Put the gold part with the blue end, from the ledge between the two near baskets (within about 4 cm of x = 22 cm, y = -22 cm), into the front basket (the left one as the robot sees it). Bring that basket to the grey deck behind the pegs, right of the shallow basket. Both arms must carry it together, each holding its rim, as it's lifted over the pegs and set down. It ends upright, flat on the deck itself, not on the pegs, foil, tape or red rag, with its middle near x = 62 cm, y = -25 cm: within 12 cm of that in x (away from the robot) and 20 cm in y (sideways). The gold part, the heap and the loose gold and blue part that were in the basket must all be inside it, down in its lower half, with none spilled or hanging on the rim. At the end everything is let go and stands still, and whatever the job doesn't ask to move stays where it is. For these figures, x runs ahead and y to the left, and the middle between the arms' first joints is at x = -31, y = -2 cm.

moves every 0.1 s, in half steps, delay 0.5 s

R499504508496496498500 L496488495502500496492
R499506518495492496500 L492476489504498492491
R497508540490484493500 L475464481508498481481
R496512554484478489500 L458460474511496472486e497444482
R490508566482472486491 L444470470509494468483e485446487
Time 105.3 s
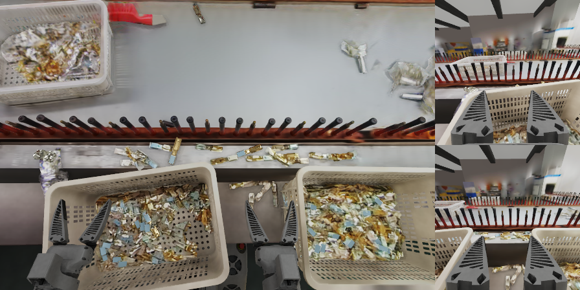C575 R540671254500535594600500499119e518622093 L409672256499535594600503500119e409619092

R489508571482470486491 L446480468506498465490
R491504570483470485489 L445486467506498465485
R494504568483470485494 L442490466506496465490
R494504562482470483490 L441498465508496464486e467470500
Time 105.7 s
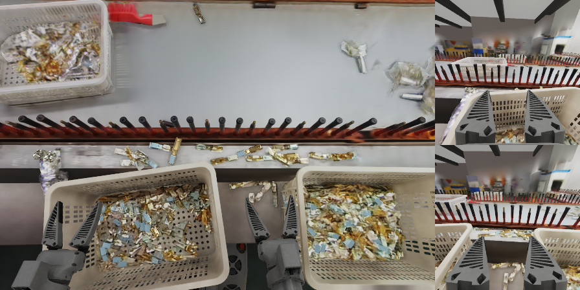C575 R540674258495542591600497507119e525633100 L405667253501531595600492501098e411614090

R498502560484470482494 L444504462506496465491e458474502
R496502554485470484489 L448512462505498466487
R495506546482470483492e643422622 L451514462505500464491
R504504542483472481488e624408614 L455522461505500464487
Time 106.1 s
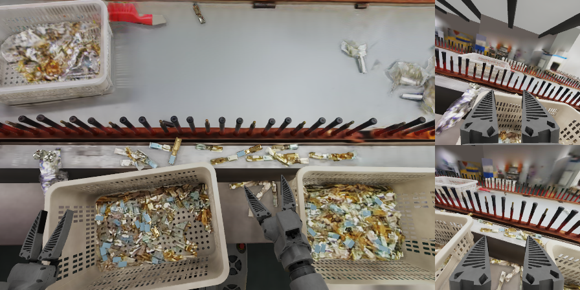C575 R537679269481556581595491529104e547658127 L394662247507525597594467502075e408606088

R509502541486470478492 L460526460505500464491
R501498534485468481487 L464528459504500462495
R497496530487470482491 L468532461502500463500
R503490530489470483486 L475534464502500463500
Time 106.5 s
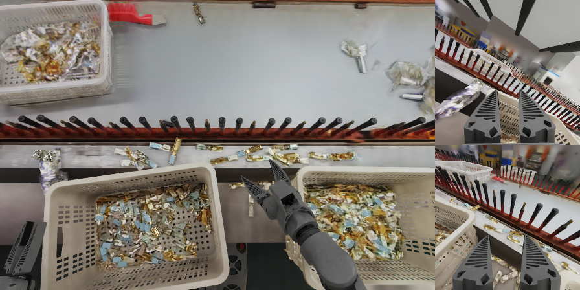C575 R533681279469568566585489551089e572657156 L382662240510517598582443502055e403602089

R502488529489470483491e539396578 L479534466502502463500
R509482531489470483486e521416580 L484534469502502463500
R512466542493470485491 L488534471502502463500
R506460544495470486486 L493530475501502462500
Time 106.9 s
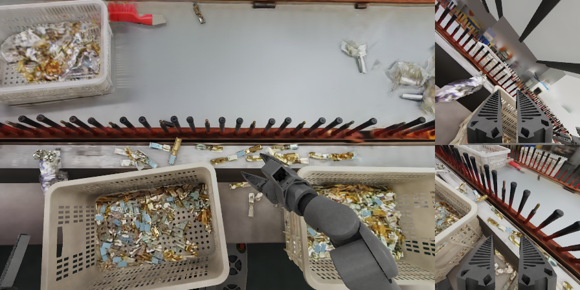C575 R531685283464580548570488571071e590639176 L374666232513510599564423500043e397603090

R497466535492470486491 L495528481501504462500
R493472530492470486491 L499526483501504462500
R492476526490470487500 L499524486501504462500
R494482522489468488500 L502518489501504462500
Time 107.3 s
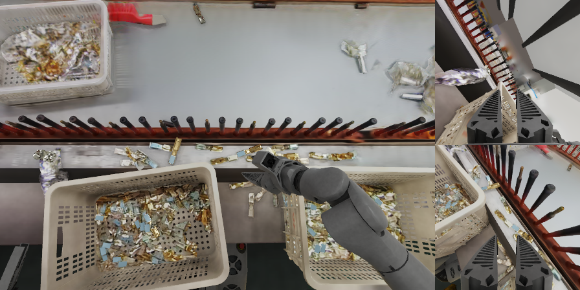C575 R530690283465589528550493586051e596624192 L370672224516505599542409498043e391606093

R496486521488468487500e481432567 L502516493499504463500
R502480526491468484500 L504512495499506463500
R505466536496468485500 L503508498499506466500
R502468536498468487500 L503506500499504476500e496522511
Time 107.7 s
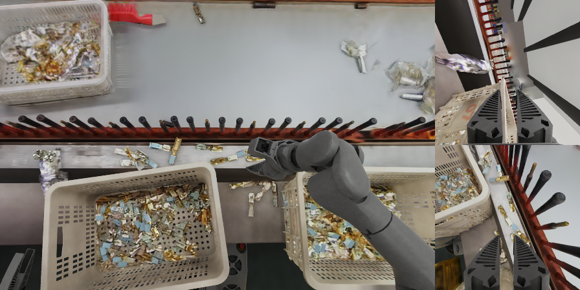C575 R531688286471595511530498595035e592619206 L368678220518499598516401497043e385610097

R502478529498466487500 L503502500501502484500e506522505
R497486530504464489500 L503504500501500492500
R495492529512464493500 L503504500
R499508518518472497500e510470493
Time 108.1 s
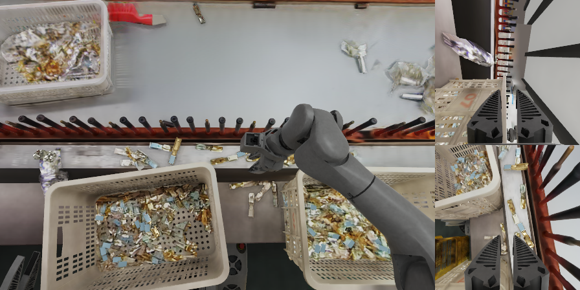C575 R532691285480598493508509599034e587609218 L369681218520495598490401497043e379614102

R497512515518482501500e518470484
R494496522517488502500
R498500514512490503500 Le514506495
R502504506506494501500 Le515508493
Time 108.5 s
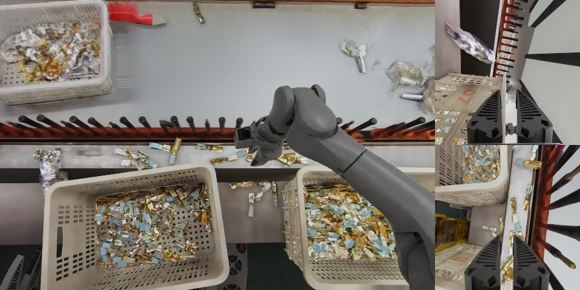C575 R532689289491599489484509598034e583597226 L369682218520493598480402497043e378617103

R502504506506496501500e505482494
R500506510508494501500e508480491
R494496515512492503500
R496502511510494503500
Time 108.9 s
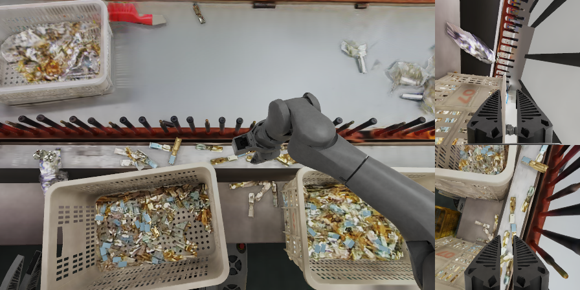C575 R532691292492600499472499596034e585593224 L369682218520492598479402497043e379617103

R501504504506498501500
hold
hold
hold
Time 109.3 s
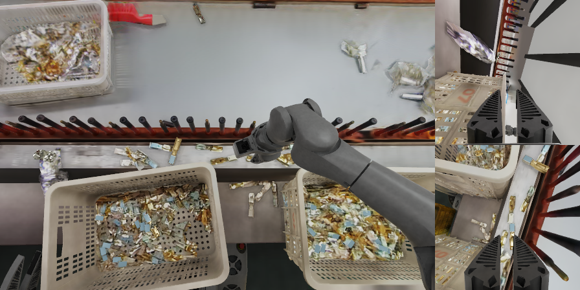C575 R532693294491599504468493595034e587592222 L369682218520492598479402496043e380618103

hold
hold
hold
hold
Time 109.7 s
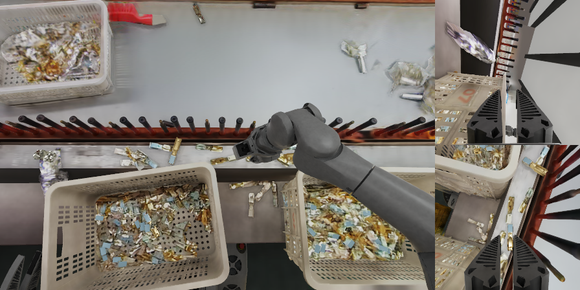C575 R531693295490599507467490594034e588592221 L369682218520492598479402497043e380619103

R494502502
R490506503500498497500
R475518504498498494500
R466528505497498490500
R464532505498498491500
R464528505498498494500
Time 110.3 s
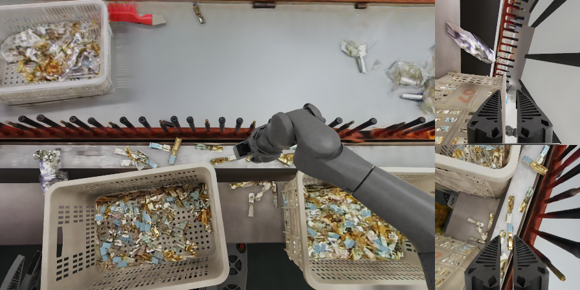C575 R531693295490599507467490594034e588592221 L369682218520492598479402497043e380619103

R475518504e474494525
R486518501e482492516
R494516502499500498500
R494516499
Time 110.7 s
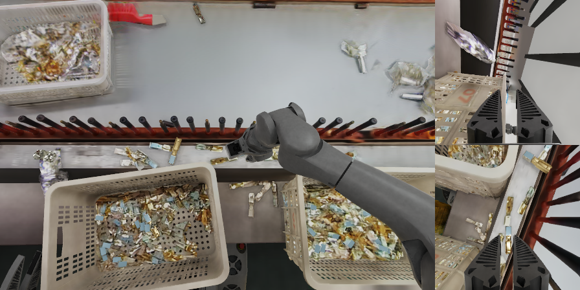C575 R528697296495600507465492593034e583592226 L369682218520492598479402497043e380619103

R496514495
R498514494496500501500
R498514497
R497514492
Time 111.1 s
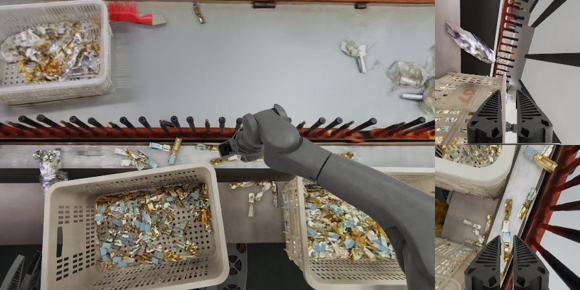C575 R524701297498600506465494593034e579592230 L369682218520492598479402497043e380619103

R496514491496500498500
R495514494e487498510
R498512494
R496502501
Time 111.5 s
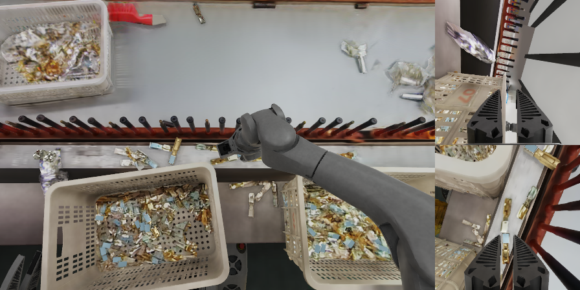C575 R524704297498600505465494594034e578593231 L369682218520492598479402497043e380619103

R496502501
R496502498
R496502498
R496502495
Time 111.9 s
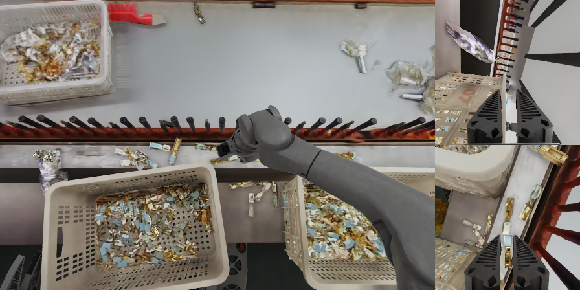C575 R524706296499600503465496594034e576593232 L369682218520492598479402497043e380619103

R496502495
R498502497
hold
hold
